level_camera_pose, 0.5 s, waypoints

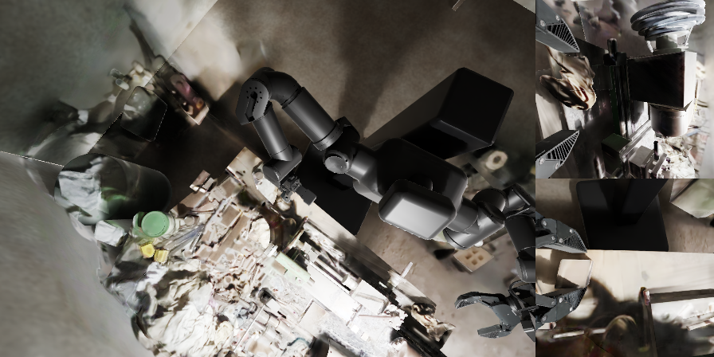R 118 1155 84, 23 96 -18, -64 1 -77, 54. L 678 944 -367, -63 60 -50, -63 -1 78, 108. Camera 1176, 1 99 14, 100 -1 0
R530789271523596482436501423054 L669736158437560450437499578108

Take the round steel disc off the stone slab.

R520776276525596485447500415055
